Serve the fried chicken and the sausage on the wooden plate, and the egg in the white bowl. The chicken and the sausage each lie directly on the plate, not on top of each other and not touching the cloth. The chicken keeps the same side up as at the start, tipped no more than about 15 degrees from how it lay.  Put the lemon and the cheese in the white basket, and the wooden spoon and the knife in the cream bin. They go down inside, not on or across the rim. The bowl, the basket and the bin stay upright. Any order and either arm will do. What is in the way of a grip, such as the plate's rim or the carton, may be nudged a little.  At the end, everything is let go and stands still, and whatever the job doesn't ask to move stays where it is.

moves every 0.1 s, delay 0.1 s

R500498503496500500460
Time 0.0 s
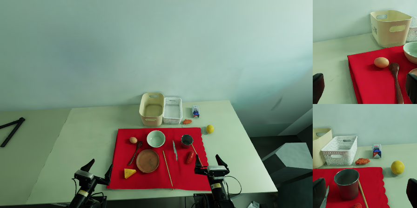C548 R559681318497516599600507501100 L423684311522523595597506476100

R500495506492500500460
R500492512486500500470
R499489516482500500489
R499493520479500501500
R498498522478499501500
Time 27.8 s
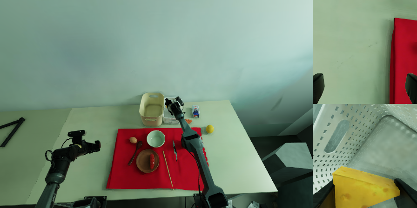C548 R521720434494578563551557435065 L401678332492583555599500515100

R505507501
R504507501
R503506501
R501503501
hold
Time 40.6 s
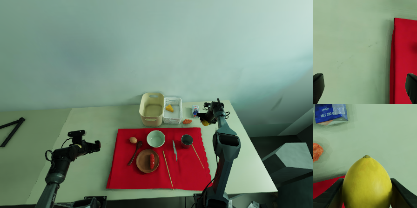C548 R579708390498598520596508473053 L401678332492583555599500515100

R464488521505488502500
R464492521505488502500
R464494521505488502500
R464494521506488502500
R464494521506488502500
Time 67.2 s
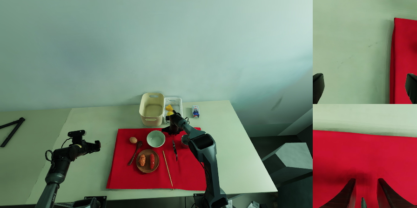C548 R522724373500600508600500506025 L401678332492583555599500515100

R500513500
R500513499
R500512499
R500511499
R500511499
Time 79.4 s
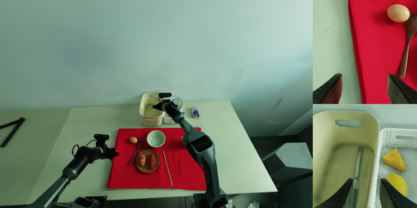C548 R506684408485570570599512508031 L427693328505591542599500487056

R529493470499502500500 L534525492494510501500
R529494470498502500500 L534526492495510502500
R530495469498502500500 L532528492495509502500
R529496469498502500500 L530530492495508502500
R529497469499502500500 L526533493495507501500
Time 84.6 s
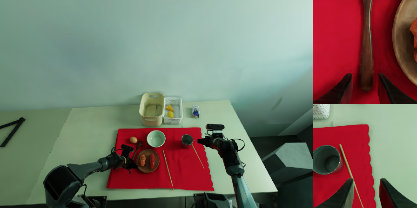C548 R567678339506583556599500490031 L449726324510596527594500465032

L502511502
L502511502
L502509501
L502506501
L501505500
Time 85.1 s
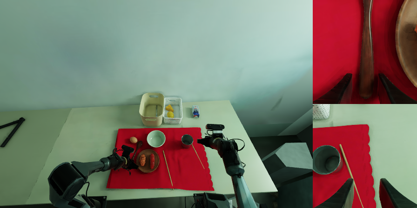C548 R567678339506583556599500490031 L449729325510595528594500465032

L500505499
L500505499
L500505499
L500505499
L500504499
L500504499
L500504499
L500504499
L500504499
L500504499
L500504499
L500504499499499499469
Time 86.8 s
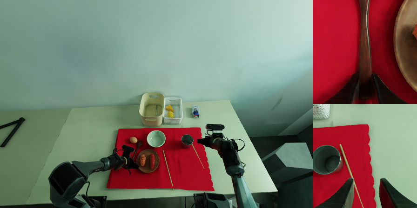C548 R567678339506583556599500490031 L450729325511595529594499465016

L500498497496500502490
L502491496493501503490
L504487496492501504490
L505485497492501503490
L505483498494501503490
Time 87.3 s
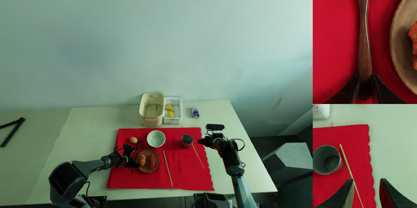C548 R567678339506583556599500490031 L451727325509597524594500465015

L506482498495501502490
L506480498495500502490
L506478499496500501490
L506482500
L505486501
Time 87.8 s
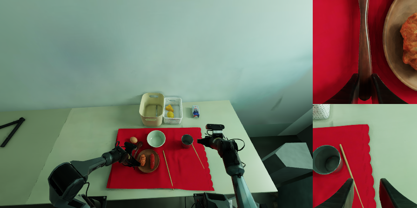C548 R567678339506583556599500490031 L451723323504599515594501465015

L505489503
L505489504502500498490
L505490504502500498490
L505490504502500497490
L505492504
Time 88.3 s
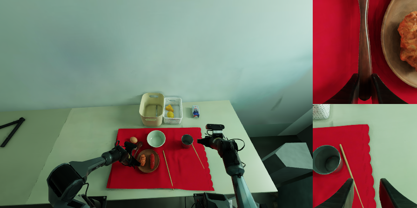C548 R567678339506583556599500490031 L452721323505599515594501465015

L503495502
L501498502
hold
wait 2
L501492499
L503485497
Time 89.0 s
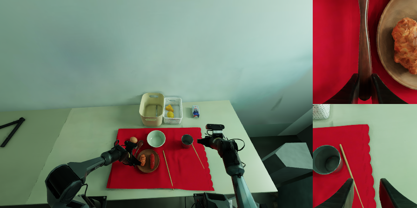C548 R567678339506583556599500490031 L453720324506599516594499465015

L500475501502502502490
L497470505504504503490
L491467512507506505490
L486468518509507506490
L485469523510509507490
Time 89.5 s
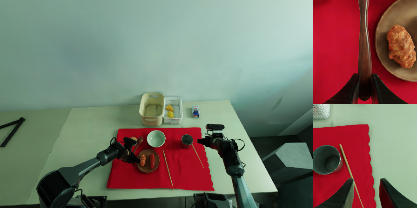C548 R567678339506583556599500490031 L452709326505598520592503461015

L484470526510511508490
L487471530510512509490
L489472532509513509490
L493473535509515509490
L495476536508516510490
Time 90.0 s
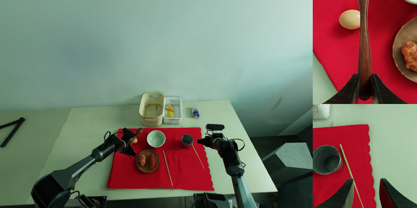C548 R567678339506583556599500490031 L448696337501594533584517449015

L498481537508517511490
L499483537507517511490
L501484538507517512490
L503485538507517512490
L504486539507518512490
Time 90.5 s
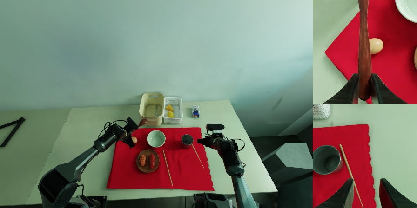C548 R567678339506583556599500490031 L449686352498590543566534433015

L504487540506518512490
L505488540506518513490
L505489540506517514490
L506490540507517515490
L506491541507517515490
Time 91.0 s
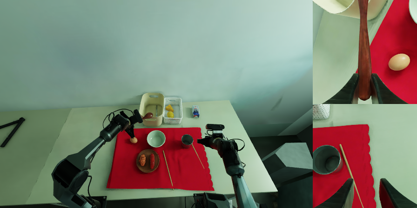C548 R567678339506583556599500490031 L453679368497585552541549423015

L506492541506517516490
L506492541506517516490
L507494541506517517490
L507495541506516518490
L508497540506516519490
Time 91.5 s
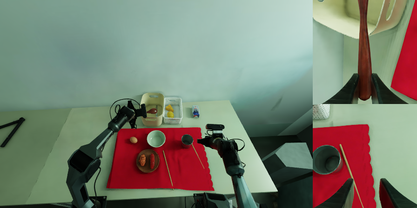C548 R567678339506583556599500490031 L457675385495579561510561421015

L508499538506516519490
L508501536506516520490
L509502534505515520490
L510505531505515520490
L510508529504515520490
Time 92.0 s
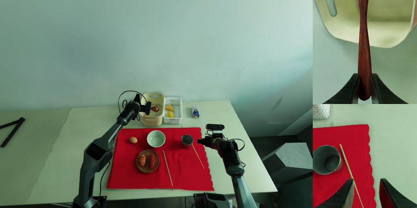C548 R567678339506583556599500490031 L461674401490572568476565428015

L511512525503516520490
L513515522502517520490
L514519518500517520490
L515522515499518519490
L515526511498518518490
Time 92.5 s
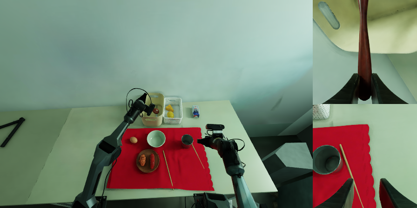C548 R567678339506583556599500490031 L465679411489568572445556439015

L515528509497519517490
L516528506496518514490
L516526505497517511490
L514522504498514508490
L511516503499510505490
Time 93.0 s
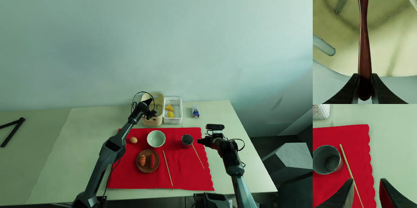C548 R567678339506583556599500490031 L469689413492571570422539452015

L508515503499507504490
L506516503499505503490
L506515503499504502490
L505513503499504501490
L505511504500504501490
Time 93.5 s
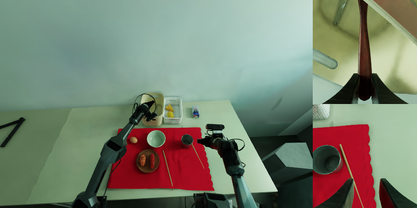C548 R567678339506583556599500490031 L471694414495572569416534458015

L505511504500504501490
L504510504500503501490
L503507503
L503505502
L502505502
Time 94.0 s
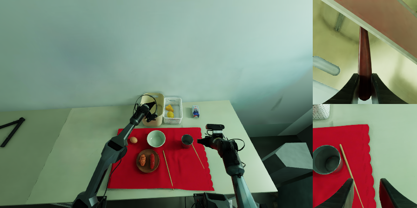C548 R567678339506583556599500490031 L473696415497572569414533461015

L501505502
L501505501
L500505500
L500505500
L500505500
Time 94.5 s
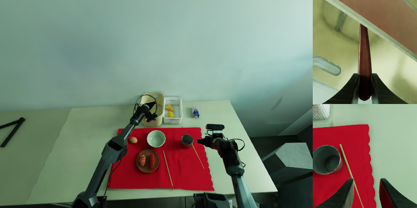C548 R567678339506583556599500490031 L473696415497572569414534462015

L499504500
L499504499
L499504499
L499504499
L498503499
L498503499
L498503499
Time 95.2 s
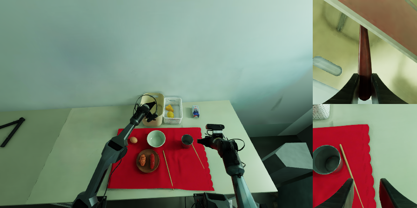C548 R567678339506583556599500490031 L474696415498572570414535462015

L499502499
L499502499
L499502500
L499502500
hold
hold
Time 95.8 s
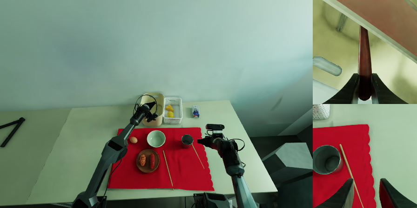C548 R567678339506583556599500490031 L474697415498572570414534462015

hold
L500501500500500501520
L500501500500500501520
L500500500501500500514
L502489502503500497500
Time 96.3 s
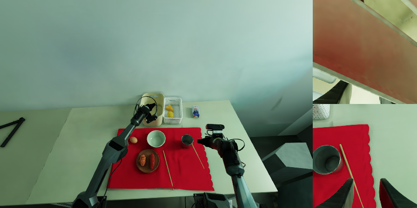C548 R567678339506583556599500490031 L472701414495574567413529461033

L503486502503499496500
L503487502503499497500
L503481499503499497500
L501478495
L497473487499498498500
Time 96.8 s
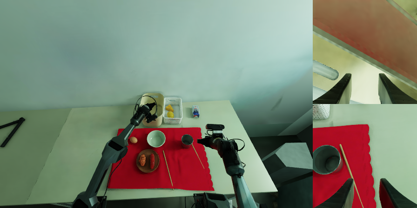C548 R567678339506583556599500490031 L473698415496572569414532461033

L495473480496496497500
L492476472493493497500
L492480466492492496500
L490488462490491495500
L490494460489490494500
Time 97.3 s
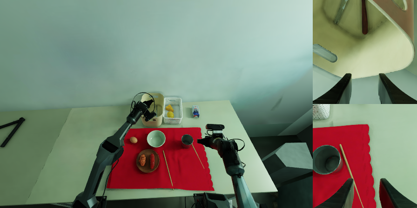C548 R567678339506583556599500490031 L469686406494575565418534453033

L488502460488488494500
L487507459487488494500
L487513460486488494500
L487517460486488495500
L487520461487487495500
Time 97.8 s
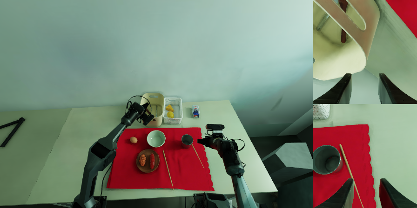C548 R567678339506583556599500490031 L464685391491585552430532436033

L486521462487487495500
L486523463487487495500
L486523464487488495500
L487525465487488495500
L486526467488488495500
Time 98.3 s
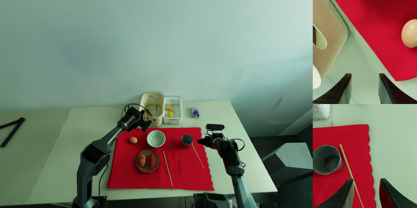C548 R567678339506583556599500490031 L459693376489593536444524421033

L486529470488488495500
L487529473490488496500
L492521483493492497500
L494520488495494497500
L495519491496495497500
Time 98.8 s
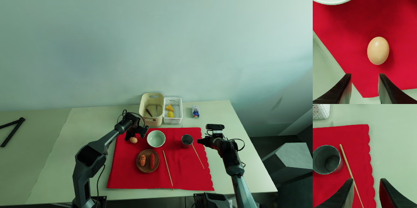C548 R567678339506583556599500490031 L454703365489597521457515411033

L495521491496495497500
L495518492496495498500
L497516495497496498500
L497514497497497499500
L498515498498498499500
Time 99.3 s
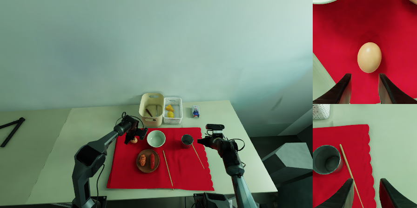C548 R567678339506583556599500490031 L453709363490598518462513409033

L497516497497499499500
L497517497497499500500
L497517497497499500500
L498515497
L498512498
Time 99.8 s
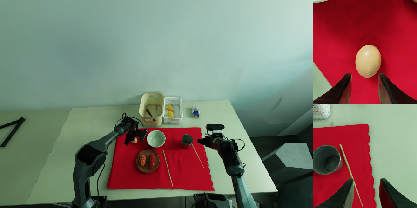C548 R567678339506583556599500490031 L452712363491598517463513408033

L498509498
L498508498
L498507497
L498507497
L498506498
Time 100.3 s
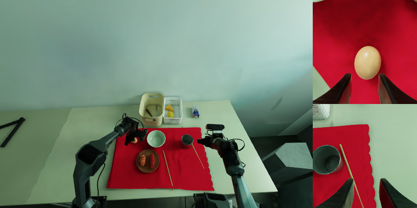C548 R567678339506583556599500490031 L452713362491598517463512408033

L499505498
L500502499
hold
hold
hold
L500503501500500500528
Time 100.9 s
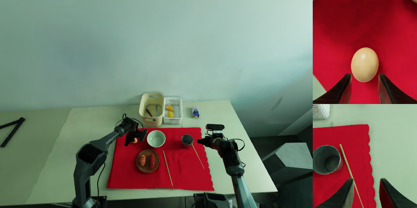C548 R567678339506583556599500490031 L452715362491598515463511408033

L500507502500500500528
L499514503500500500515
L499518503
L498519503
L498516503
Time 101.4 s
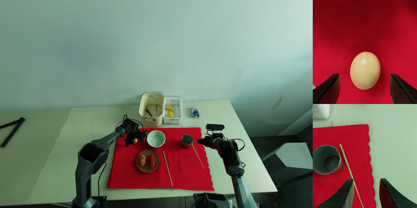C548 R567678339506583556599500490031 L452719363491598515463511408061

L498512503
L498510503
L498509503501501500500
L498509502
L498509502
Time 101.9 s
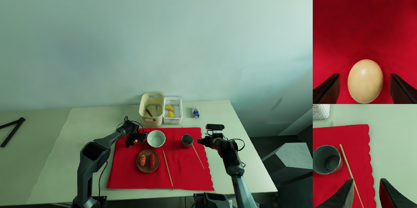C548 R567678339506583556599500490031 L452724363492599515463511408061

L498507502
L499504502
L499501501
hold
hold
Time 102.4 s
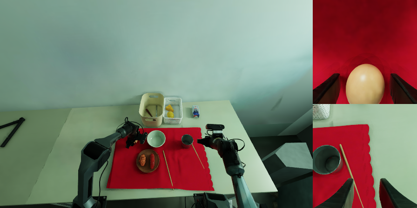C548 R567678339506583556599500490031 L451726364492599515463511408061

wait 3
L499500501500501500495
L499500501500500500495
L499500500500500500492
L500500500500500500492
L500500500500500500492
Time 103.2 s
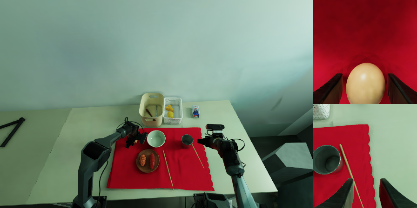C548 R567678339506583556599500490031 L451726364492598515463511408053

L500500500500500500492
L500500500500500500492
L500500500500500500492
L500500500500500500492
L500500500500500500492
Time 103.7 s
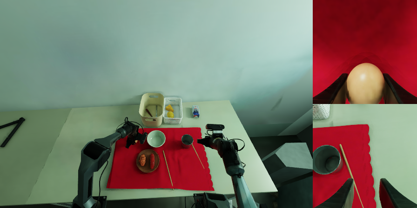C548 R567678339506583556599500490031 L451726364492598515463511408041

L500500500500500500495
L500500500500500500495
L501488499500500500506
L501477498
L501467498
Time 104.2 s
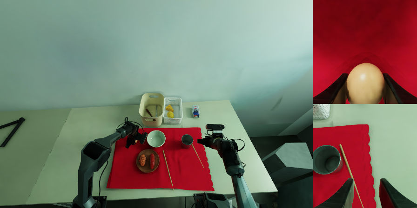C548 R567678339506583556599500490031 L451726364492598515463511408041

L503460498
L503469499
L503481499
L503490499
L504493500
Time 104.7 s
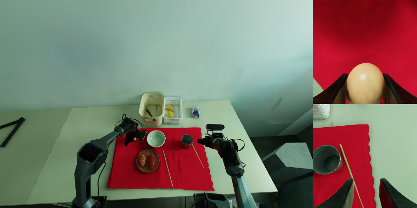C548 R567678339506583556599500490031 L451717363491598516463511408041

L504493500
L504493500
L503494500
L502495500
L502498500
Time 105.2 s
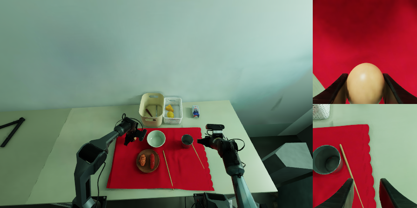C548 R567678339506583556599500490031 L451715363491598516463511408041

hold
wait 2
L507496499500499499500
L515493499501498498500
L527488497502497496500
L535485496502496495500
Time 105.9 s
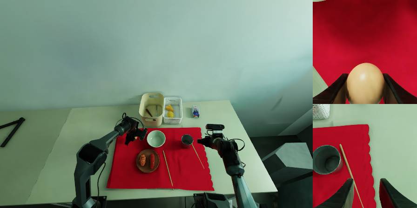C548 R567678339506583556599500490031 L454713364493598517464513408041

L539484495502495494500
L540484495502495494500
L541489495502495495500
L542494495501495495500
L542502495500496496500
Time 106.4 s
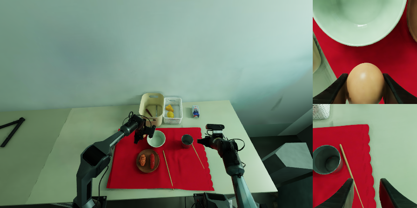C548 R567678339506583556599500490031 L470705363500598522470521407041

L542506495499496496500
L540516496499496497500
L536522497499496497500
L524520498499497498500
L517522500499497498500
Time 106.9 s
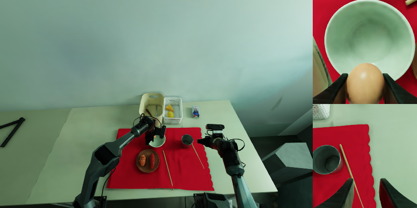C548 R567678339506583556599500490031 L486708362503598521475521406041

L514523502500498498500
L513523503
L512521502
L509518502
L507515503
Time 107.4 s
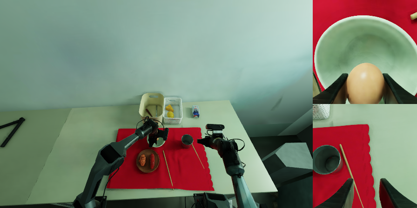C548 R567678339506583556599500490031 L489716362504598520476520405041

L506514503501499499500
L505514502
L504514502
L504514501
L503514501
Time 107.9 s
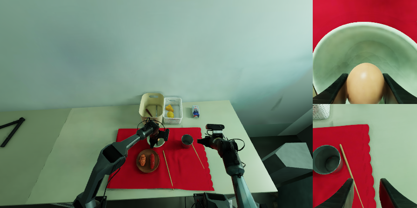C548 R567678339506583556599500490031 L491719363505598521477521405041

L502512500
L501510500
L501509499
L500508499
L500508499
L500508499
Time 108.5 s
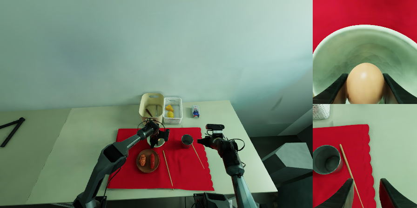C548 R567678339506583556599500490031 L491721363505598521477522405041

L500507499
L500505499
hold
hold
hold
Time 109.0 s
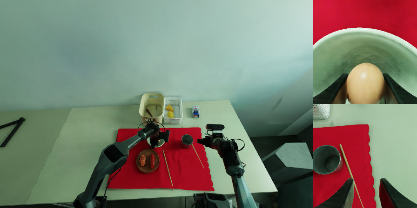C548 R567678339506583556599500490031 L492723363505598521478521405041

hold
L500500501500500500517
L500500500500499500517
L500499500500500500510
hold
hold
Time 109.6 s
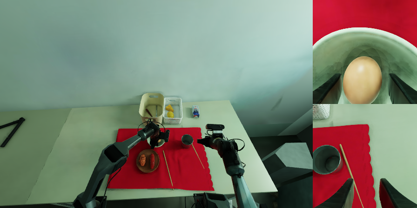C548 R567678339506583556599500490031 L492723363505598521478521405057

hold
L500492499
L499484499
L497472495
L495461492
L491456488
L488457484
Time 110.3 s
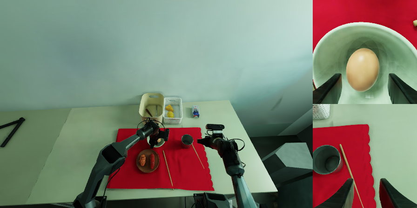C548 R567678339506583556599500490031 L490716361505598521478522405057

L484462480
L481466477
L479469476
L479469475
L480473477
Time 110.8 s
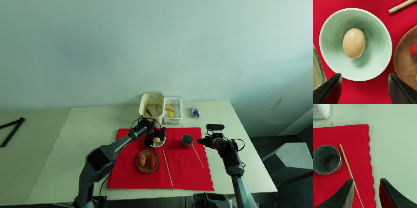C548 R567678339506583556599500490031 L484701354505597522479522405057

L481476478
L487484485
L493492491
L496497495
L497498496
